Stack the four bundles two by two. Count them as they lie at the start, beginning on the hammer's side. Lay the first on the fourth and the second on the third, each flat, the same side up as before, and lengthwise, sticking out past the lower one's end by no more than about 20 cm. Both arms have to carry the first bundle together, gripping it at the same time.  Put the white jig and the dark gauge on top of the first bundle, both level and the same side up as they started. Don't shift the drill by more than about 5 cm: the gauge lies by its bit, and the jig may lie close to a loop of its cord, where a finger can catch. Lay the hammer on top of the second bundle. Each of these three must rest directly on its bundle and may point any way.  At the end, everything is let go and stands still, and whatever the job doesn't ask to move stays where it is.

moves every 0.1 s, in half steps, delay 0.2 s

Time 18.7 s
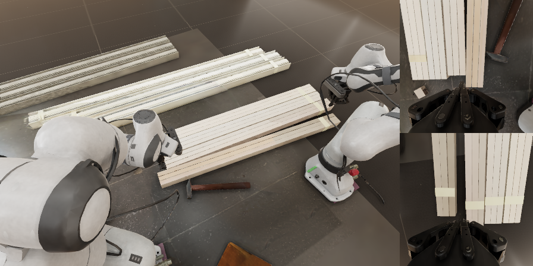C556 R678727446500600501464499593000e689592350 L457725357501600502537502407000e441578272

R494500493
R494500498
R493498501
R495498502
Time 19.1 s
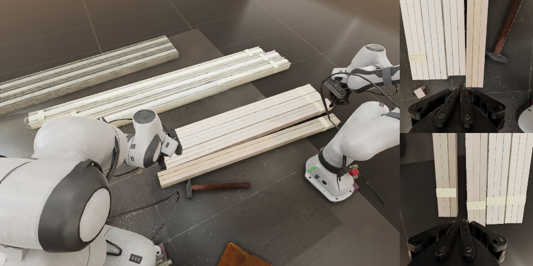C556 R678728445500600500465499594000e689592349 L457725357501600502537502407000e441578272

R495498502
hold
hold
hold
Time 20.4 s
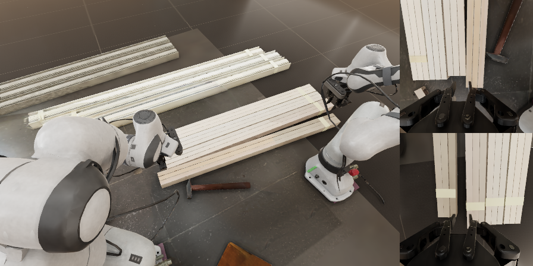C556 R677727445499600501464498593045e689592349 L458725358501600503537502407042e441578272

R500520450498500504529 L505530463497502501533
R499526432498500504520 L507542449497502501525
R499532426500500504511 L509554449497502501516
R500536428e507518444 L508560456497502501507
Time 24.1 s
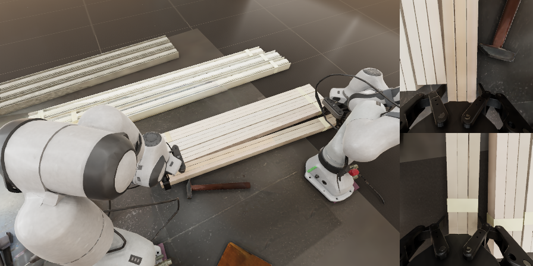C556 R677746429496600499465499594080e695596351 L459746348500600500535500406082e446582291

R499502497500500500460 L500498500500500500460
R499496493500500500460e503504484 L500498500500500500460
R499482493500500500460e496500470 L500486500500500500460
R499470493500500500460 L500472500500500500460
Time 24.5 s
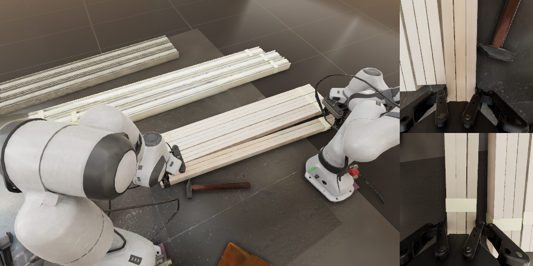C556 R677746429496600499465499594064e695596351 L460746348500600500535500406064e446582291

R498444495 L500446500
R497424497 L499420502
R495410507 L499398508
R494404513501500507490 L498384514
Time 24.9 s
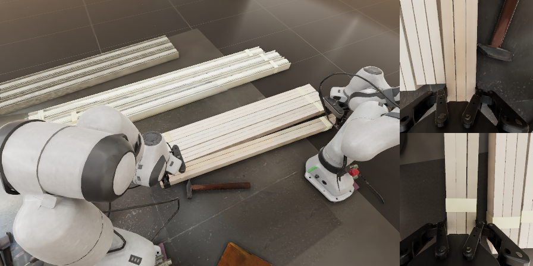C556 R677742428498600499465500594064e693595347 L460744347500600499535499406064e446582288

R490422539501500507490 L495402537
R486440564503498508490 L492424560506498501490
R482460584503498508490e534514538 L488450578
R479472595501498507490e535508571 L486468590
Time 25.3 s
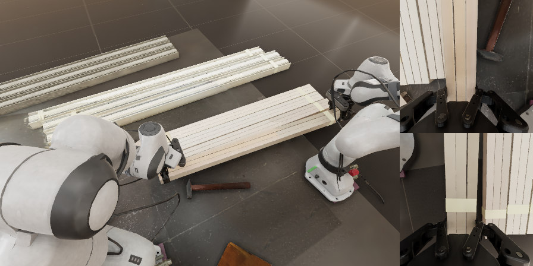C556 R678732431499600498465501594064e690595338 L460733349500600498535498406064e443579277

R476482601499498506490 L483480600
R478488602499500506490 L482488603
R481490601 L483492606
R482490599 L483494606
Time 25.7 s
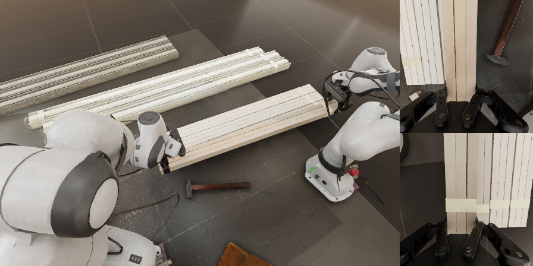C556 R677729443498600500464499593064e694596346 L460729359501600501536500407064e443579278

R483490600 L485494607499500502490
R483490601498500504490 L485494607
R483490601 L486494605
R480488602 L484494604
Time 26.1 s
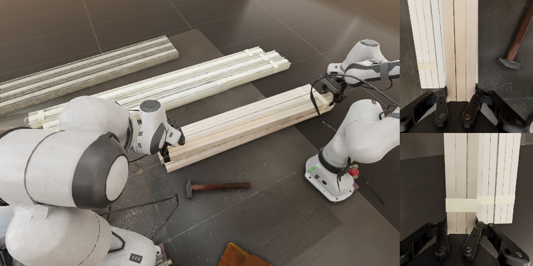C556 R675729457497600500463499593064e697597360 L459729371501600501536501407064e444581287

R480486602 L484494604
R480484602 L484494604497500501490
R481484601498500506490 L484492602
R479486593497500507490 L485492596
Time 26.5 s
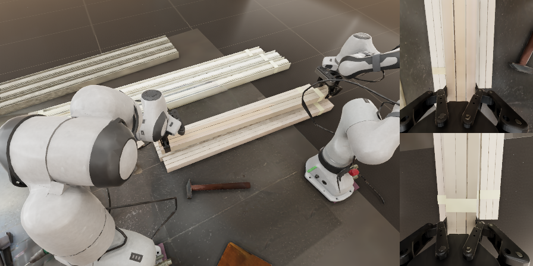C556 R674730471498600500463499593064e698599373 L458729384500600501537501407064e445584296

R480488576497500507490 L485492581
R481490566497500507490 L483494569500500500490
R481490555498500510490 L483494560
R480490548499500508490e517532531 L483494554
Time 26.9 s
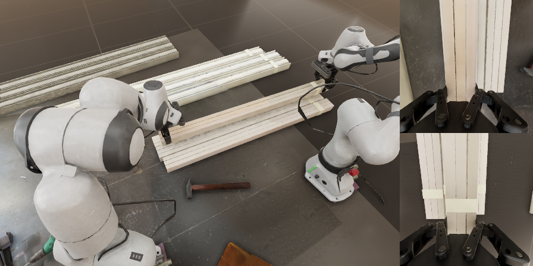C556 R674730483499600500462500593064e698603382 L458729395500600500537500407064e446588303

R480490541499500508490 L484492548
R482490538499500508490 L484490541
R482490532499500508490 L485490535
R484494528499500506490 L487494529
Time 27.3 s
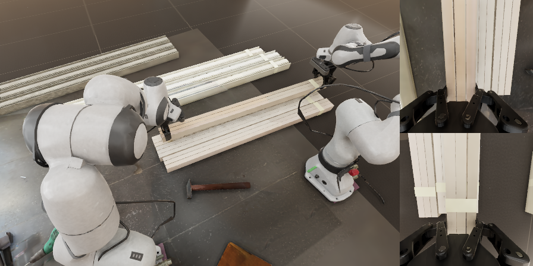C556 R673730488498600500462500593064e699606387 L458730400500600500537500407064e447590307

R485498524499500506490 L489500526
R485500524 L490504524
R483500523 L488504523
R484494522 L488500523
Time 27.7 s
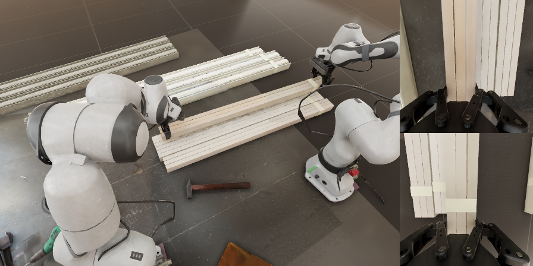C556 R673732490498600499462500593064e700608389 L457731402500600500537500407064e447591309

R484488522 L489496521
R485484520 L488492519
R483482519 L488490519
R484482517 L488490517
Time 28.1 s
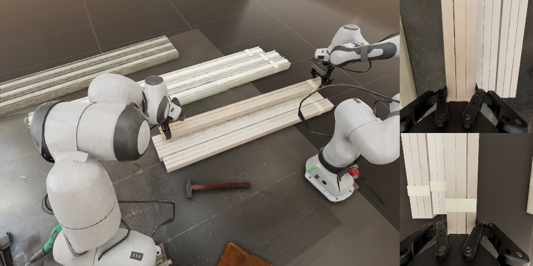C556 R673733490497600498462500593064e701609390 L457732403500600499537499407064e447592311

R484482517 L488490517
R486484513 L491490511
R490486509 L495494507
R492490503
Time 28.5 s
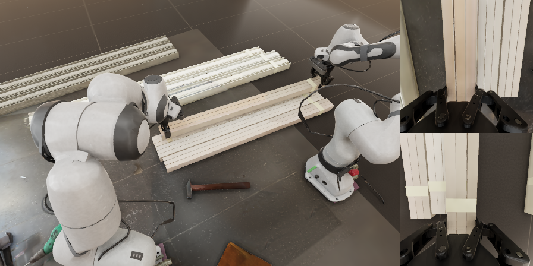C556 R672733492497600499463500593064e701610391 L456732405500600500537500407064e447593311

R496496498 L500500496
R497498497 L501502494
R498498495 L502502494
R497498497 L502502494
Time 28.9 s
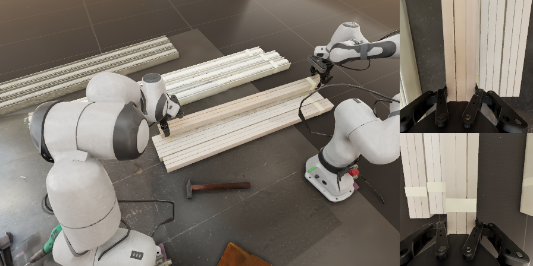C556 R671731493496600500462499593064e701610391 L456731406500600501537501407064e447593311

L502502494
L502502496
L502500496
L502500496
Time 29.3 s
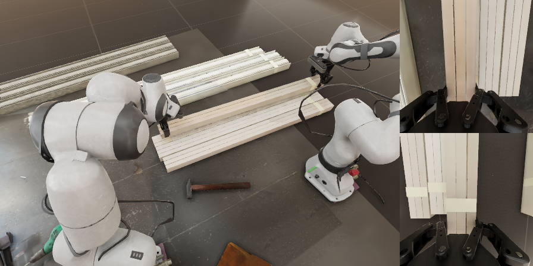C556 R671731493496600499463499593064e701610391 L456731406500600501537500407064e447593311

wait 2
R497504501 L501506498
R497510503 L501512498
R496516505 L500516500
R496520505 L499522502
R494526508 L498524504
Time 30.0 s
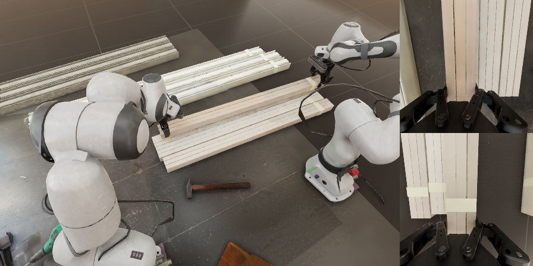C556 R671731492495600499463500593064e701610391 L456731405500600500537500407064e447593311

R495530511 L499526506
R494530513 L498524510
R496532515 L499524513
R497526518 L500516515
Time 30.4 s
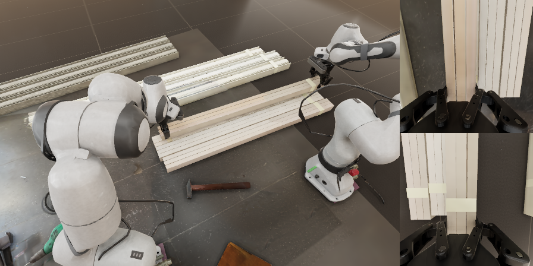C556 R671733491495600497463501593064e702611391 L455734404500600499537499407064e447593312

R500500500500500500490 L500500500500500500490
R500500500
hold
hold
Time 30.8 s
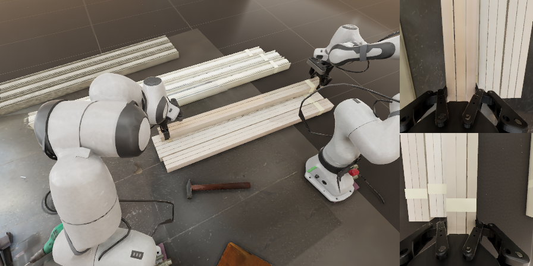C556 R670734491494600497463501593064e702612392 L455735404500600498537498407064e447594313

hold
R500500500500500500524 L500500500500500500525
R500500500500500500524 L500500500500500500525
R500500500500500500524 L500500500500500500525
R505504498501500498517 L498500499500500500519
R514498493499500497508 L493492495497498501510
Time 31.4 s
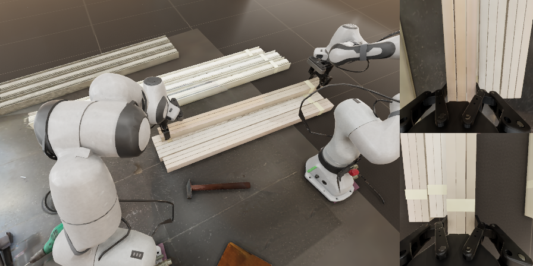C556 R669733492493600497463500593075e702612392 L456735405500600499537499407074e447594313

R517486492 L492480492
R514460493 L492454494
R510438491 L493432495
R522436475498498495500 L493430475
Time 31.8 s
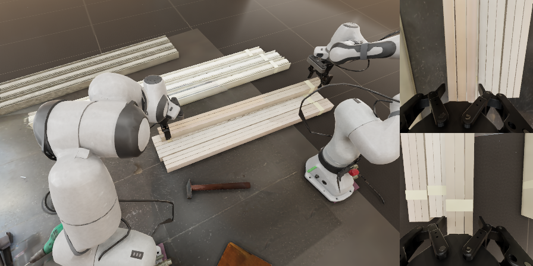C556 R669732492492600498463499593088e702611391 L456733405501600498537498407089e446593312

R536442457499498491500 L491438455
R549472432498498488500 L488466425
R557498413498498488500 L487492403501500503500
R557518403498498488500e492466427 L486510390
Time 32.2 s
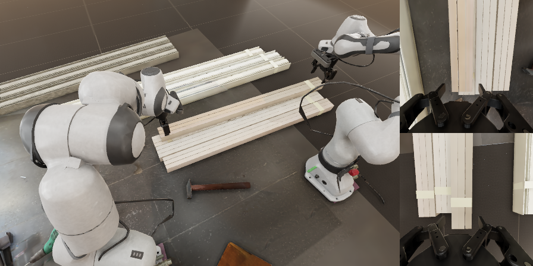C556 R671722491492600499463498593088e702608385 L456723403501600498538498407089e445589306

R554524404500498489500e495470426 L486516390
R553526412504498491500 L487516392506500502500
R553526416505496489500 L487514392507500503500
R551526422505496489500 L488510397508500501500
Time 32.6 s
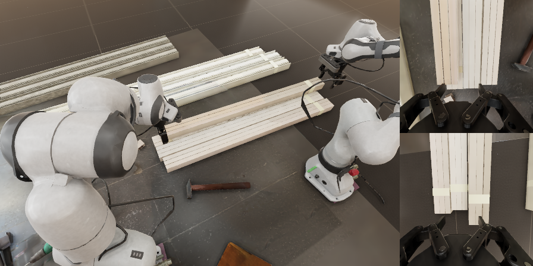C556 R678722479494600497463501593088e702604375 L455723390501600496538496408089e444585298

R546524428506496487500 L489508404508500501500
R537520444505496489500 L492504423508500501500
R526516459505494489500 L493502436508500501500
R521514472504494491500 L493502445507500503500
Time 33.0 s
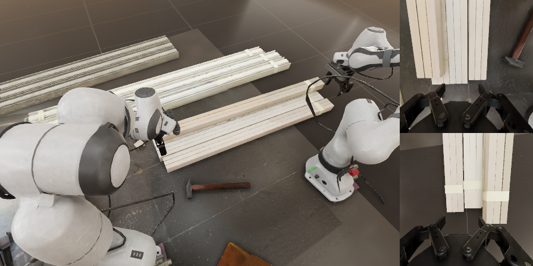C556 R685724468495600498464500593088e702602365 L454725376501600496538496408089e443582289

R516512478504496491500 L494504454506500502500
R516512483504496491500 L495504461506500502500
R515512485504496491500 L496504468506500501500
R514512487504496491500 L497502477508502501500
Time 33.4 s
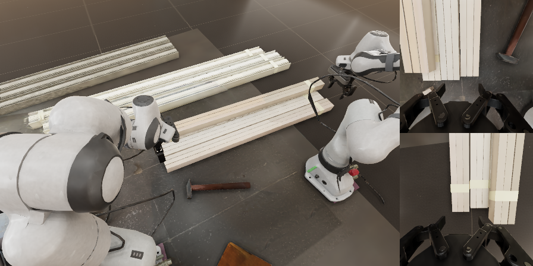C556 R687725464496600498463500593088e701601361 L453726369500600497539497408089e442580284

R513510490503496493500 L496502479506502501500
R512510492503496493500 L496502479506502501500
R511510494503496493500 L496504479506500501500
R509510495503496493500 L496504479506500501500
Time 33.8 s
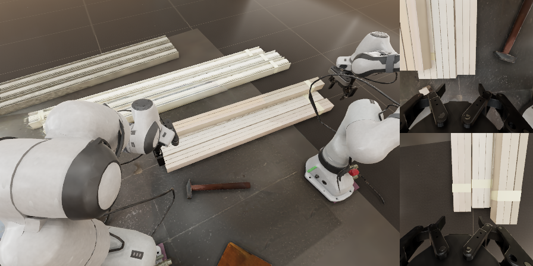C556 R687725463497600499463500593088e701600360 L453726365501600497539497408089e442580281

R509510495503496493500 L496502483506500501500
R509508495502498494500 L498502488506502502500
R506508496 L499500493506502501500
R505506498 L500500496506502501500
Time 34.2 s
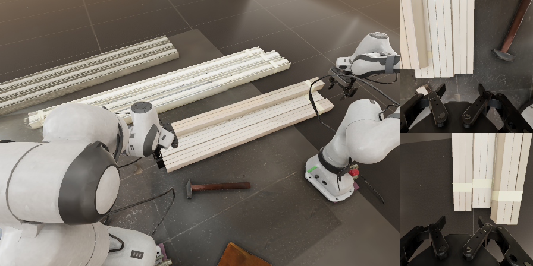C556 R688726462499600500461500592088e700600360 L453726363501600497539497408089e442579279

R503504499 L497502497506500501500
L497502497506500501500
L497502497
hold
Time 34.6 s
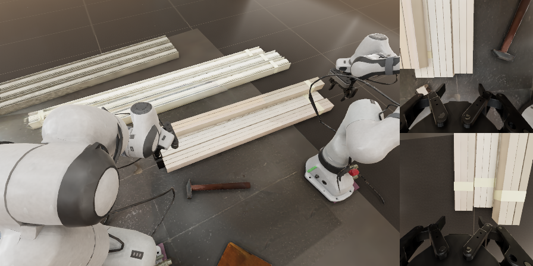C556 R689726462500600500460500592088e699599360 L453726363501600498539498408089e442579279

hold
hold
hold
hold
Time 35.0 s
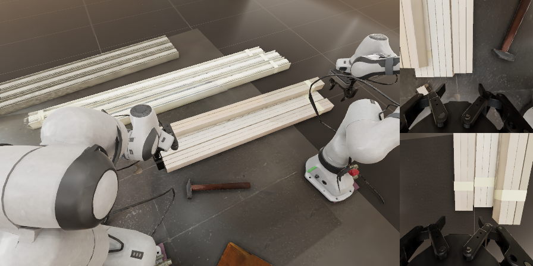C556 R689727462500600500461500592088e699599360 L453727362500600500539500408089e442579278

hold
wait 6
L502500501499502502460
L502500501499502502460
L502502501500500500460
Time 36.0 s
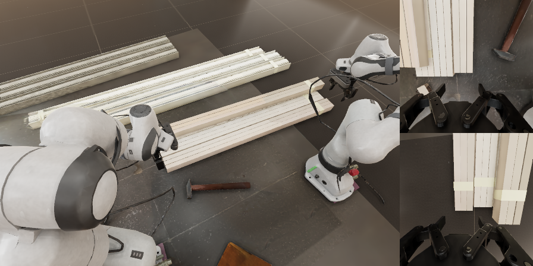C556 R689727462500600500461500592088e699599360 L452726362500600500539500408088e442579278

L504502502498500499460
L499514502498500499460
L498528504498500499460
L496552505500500500465
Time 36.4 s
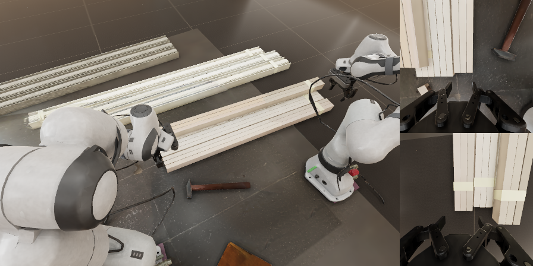C556 R689727462500600500461500592088e699599360 L452726362500600500538500408054e442579278

L492572508500500500475
L493582506498500499484
L495584502498500499493
L506570507
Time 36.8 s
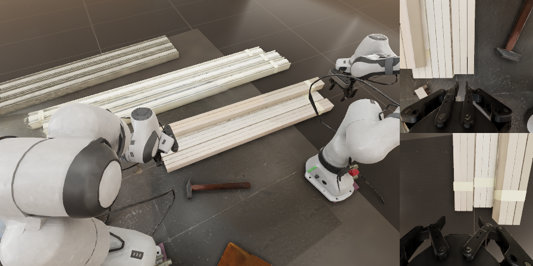C556 R689727462500600500461500592088e699599360 L452732363500600501539501408018e442580283

L518554514
R513500506 L537534520
R524502510 L553518525
R539504517 L567510522
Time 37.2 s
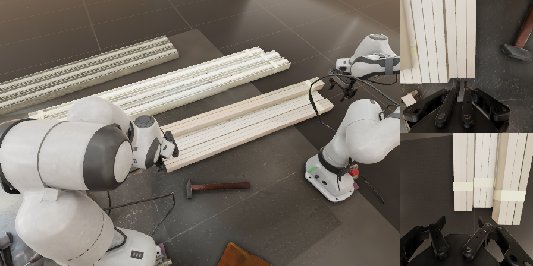C556 R689727462500600500461500592088e700599360 L452741362499600500539500408015e444583293

R548506520 L573506518
R553506525 L582506516
R555506524 L593506516
R500500500500500500500 L500500500500500500500
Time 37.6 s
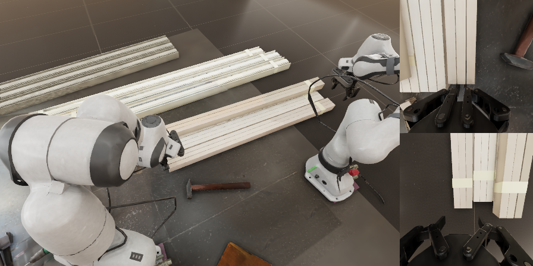C556 R694728464501600501463499593088e701600361 L458742364499600500540500408015e446584295

R500500500 L500500500
R493498495 L489500500
R499496497 L491500501
R499496497 L492500499
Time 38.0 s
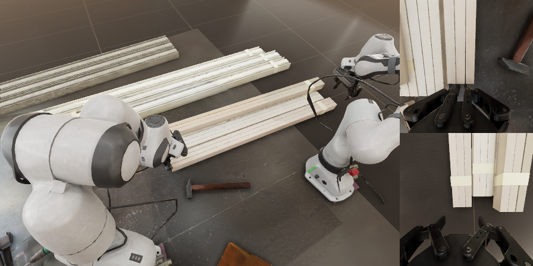C556 R697729466500600501464499593088e702602362 L461742364499600500540500408015e447584296

R499496497 L492500499
R499496497 L499500502
R499496497 L506502502
R499496497 L517502505498504499500
R500496496 L528502506
R500496496 L539502506
R502498496 L551502509
R512498498 L563502510
R522500501 L574504510
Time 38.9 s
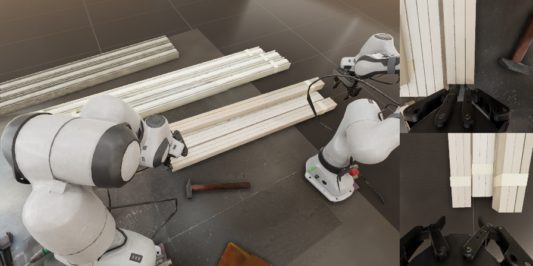C556 R697728466500600502463498593088e702602363 L461742364499600500540500408015e447584296

R534500506498498499500 L580504512
R543502512 L581504513
R550504515498496499500 L578502516
R547506518497494501500 L575502517
